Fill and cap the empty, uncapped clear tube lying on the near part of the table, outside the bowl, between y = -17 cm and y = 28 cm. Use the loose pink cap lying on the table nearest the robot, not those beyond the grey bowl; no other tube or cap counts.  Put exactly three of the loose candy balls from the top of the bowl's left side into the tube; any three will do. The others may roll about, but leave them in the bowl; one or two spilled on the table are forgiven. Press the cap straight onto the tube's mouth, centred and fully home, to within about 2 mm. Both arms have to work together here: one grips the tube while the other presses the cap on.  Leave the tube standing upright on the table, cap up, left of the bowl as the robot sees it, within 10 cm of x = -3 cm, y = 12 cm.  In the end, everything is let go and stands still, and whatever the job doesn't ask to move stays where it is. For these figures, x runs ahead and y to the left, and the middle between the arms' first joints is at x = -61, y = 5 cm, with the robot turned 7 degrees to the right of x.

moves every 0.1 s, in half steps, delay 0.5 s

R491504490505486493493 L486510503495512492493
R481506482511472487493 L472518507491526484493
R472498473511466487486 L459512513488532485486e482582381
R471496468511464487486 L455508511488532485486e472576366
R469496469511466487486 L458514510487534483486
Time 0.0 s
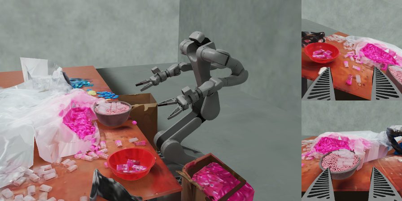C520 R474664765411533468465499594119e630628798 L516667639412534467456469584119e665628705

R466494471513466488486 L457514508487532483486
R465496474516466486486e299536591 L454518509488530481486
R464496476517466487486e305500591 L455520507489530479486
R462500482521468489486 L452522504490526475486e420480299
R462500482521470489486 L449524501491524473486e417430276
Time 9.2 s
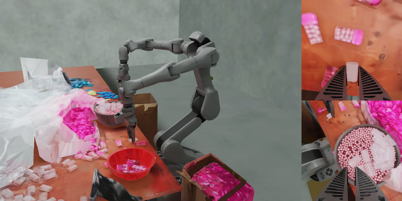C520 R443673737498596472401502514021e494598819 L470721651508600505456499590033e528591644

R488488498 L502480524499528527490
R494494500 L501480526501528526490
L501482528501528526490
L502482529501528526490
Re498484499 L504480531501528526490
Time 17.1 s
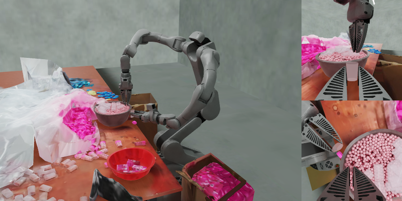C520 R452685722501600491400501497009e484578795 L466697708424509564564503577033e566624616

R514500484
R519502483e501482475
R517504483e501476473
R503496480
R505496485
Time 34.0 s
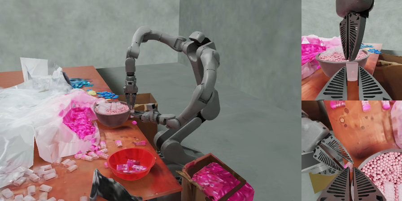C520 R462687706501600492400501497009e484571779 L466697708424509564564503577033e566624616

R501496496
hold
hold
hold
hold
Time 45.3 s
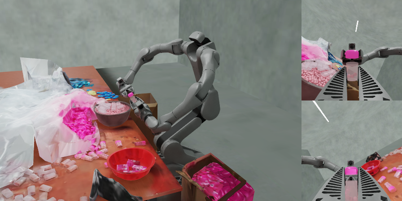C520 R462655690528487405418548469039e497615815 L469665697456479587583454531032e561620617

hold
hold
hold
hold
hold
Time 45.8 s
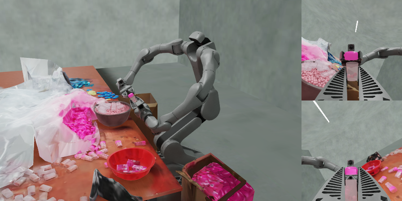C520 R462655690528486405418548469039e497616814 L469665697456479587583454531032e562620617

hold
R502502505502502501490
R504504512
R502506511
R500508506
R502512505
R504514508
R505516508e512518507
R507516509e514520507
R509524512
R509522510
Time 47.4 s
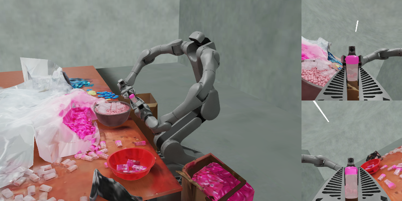C520 R464659693527487405418548470039e499619817 L470665697456479588583454530032e562620617

R500500500 L497496497
R499496497 L497496497e509506499
R498494495e505506504 L496496499e509508499
R499496496e507508505
R504506501 L504508501
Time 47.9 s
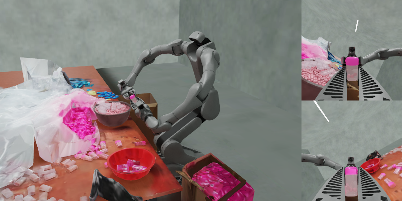C520 R464659693527487405418548470038e500619817 L470666698457479588583454530032e562621617

R504504501 L502506501
L501504503
L501504503
L502504501
L502504501
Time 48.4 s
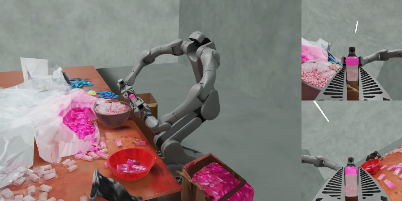C520 R463658692527487405418548470038e500620817 L469664697456478587584455531032e563621617

L501504503
L501504503
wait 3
R501500498500500500524
R501500498500500500524
R498500499500500500516
hold
R496498501
R496498501
R496498501
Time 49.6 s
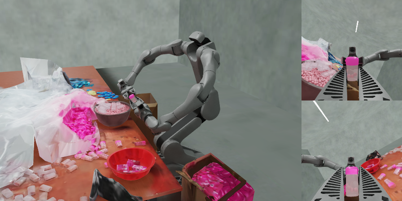C520 R464658692528487405418548470059e501620817 L469665697456479587583454531032e563621617

R489498530500506500500
R483498560500512500500
R485500548499510502500
R484498543499510502500 L506520479490492503490
R485498552499512502500 L509542457483482506490
R484500550500512500500e532500535 L509540452483480505490
R482500551500512500500e533502533 L511542453483480505490
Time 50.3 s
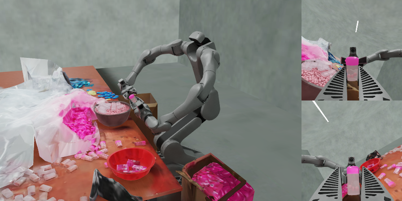C520 R463658698525487404417549472061e502619820 L469665697456479587583454531032e564621616

R483506558501512498500 L511546447481476506490
R486504550502510501500 L511542453483480505490
R489496526499506502500 L511540453483480505490
R492496510 L509546446481478506490e546510491
R494496504 L511540453485480505490e540510495
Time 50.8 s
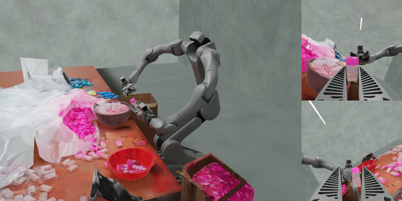C520 R461657709517487402415548478061e508617828 L471673689446487584580462546032e570621613

R492496504 L516550455486480503490
R493496502 L514548450481478506490
R493496502 L511538453483480505490
R493496502 L513538454486480503490
R493496502 L512544449483478506490
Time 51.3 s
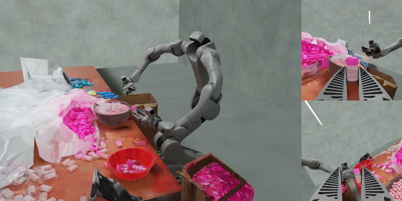C520 R460658715514488402415549482061e512617832 L472685677432497574572474565032e579621610

R490496503 L513542454483480505490
R493498502 L509544457486482503490
R495498502 L509546457485482505490
R496498501 L511546464486484503490
R496498501 L508530477493490502490e514520509
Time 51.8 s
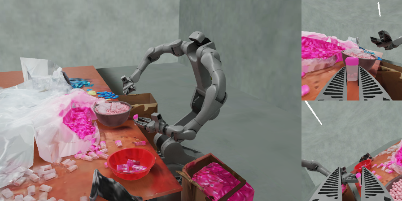C520 R460658715514487402414548482061e512617832 L475696665420504560559489580032e585624611

R496498501 L502524488497494501490e508524513
R496498501 L506536494
R496498501 L503530497497498501490
L498518493
L499514496
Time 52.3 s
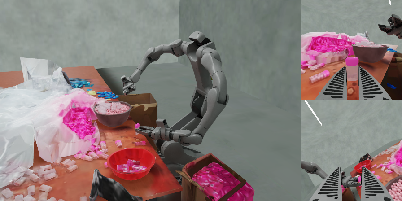C520 R460658715513487402414548482061e512617832 L476705656413508549549500587032e587629613

L498506495
L497504497
L498504495
L497506497
L497506497
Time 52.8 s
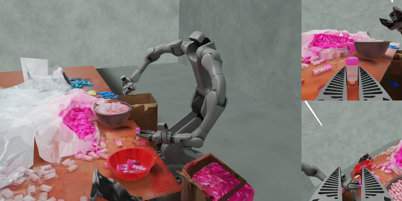C520 R459658715513487402414548482061e512617832 L477713655412509547547502588032e587635617

L497506497e508512507
Re508506503 L498504495e511508506
Re508506503 L508514501
R508510503 L504506501
R504508501 L501502498
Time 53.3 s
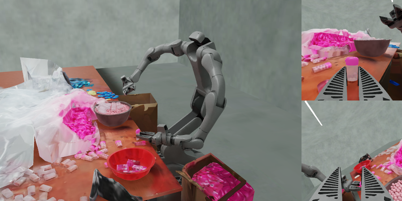C520 R459658715513487402414548482061e512617832 L477715655412509547547502588032e586637618

R502506501
R502504501
R503504499
R503504499
R503502499
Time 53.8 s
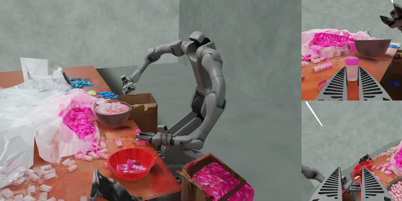C520 R459657715513486402414548482061e513618832 L477715655412508546547502588032e587638619

R503502499
R503504499
R503504499
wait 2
L500502500500498500525
L500502500500498500525
L500498500500500500517
L499496502
L499496502
L497496501
L497496501
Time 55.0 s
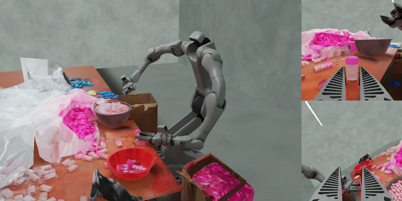C520 R459658715513487402414548482061e513618832 L477716654411508546546502589053e587638619

L521488490
L542480477
L553470472
L550462473
L548456473
L546454474
L546454474e547456477
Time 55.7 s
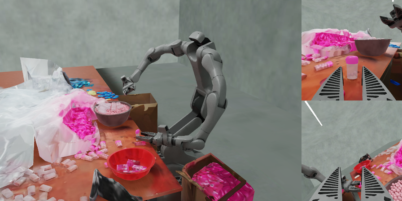C520 R459658715513487402414548482061e513618832 L481715652412508546546502589056e590636617

L546454474e547456481
L538484490
L514496497
L500494500
L496492499
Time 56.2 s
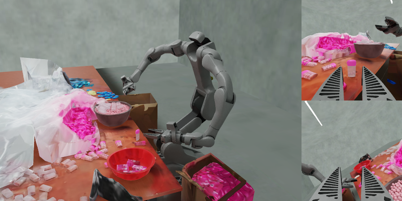C520 R459658715513487402414548482061e513618832 L492705646411508546546502589056e598628612

L496492499
L496492499
L496492499
L496492499
L496492499
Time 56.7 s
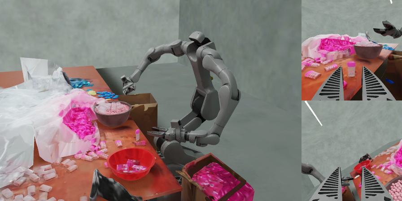C520 R459658715513487402414548482061e513618832 L497702644412509546546502589056e603623610

L497494501
L497496501
hold
hold
hold
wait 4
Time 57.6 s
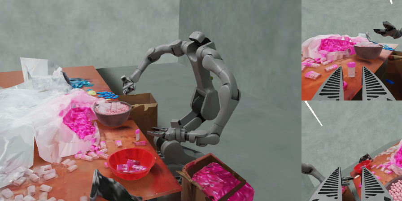C520 R459658715513487402414548482061e513618832 L497702644412508546546502589056e603623610

hold
hold
hold
hold
hold
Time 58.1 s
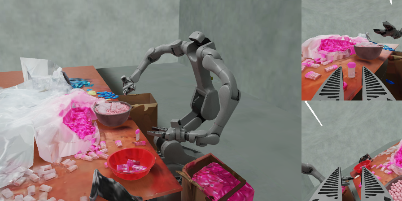C520 R459658715513487402414548482061e513618832 L497702644412508546546502589056e603623610

hold
hold
hold
hold
hold
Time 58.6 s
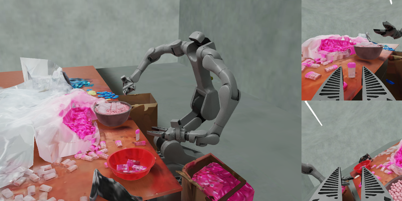C520 R459658715513487402414548482061e513618832 L497701644412508546546502589056e603623610

done
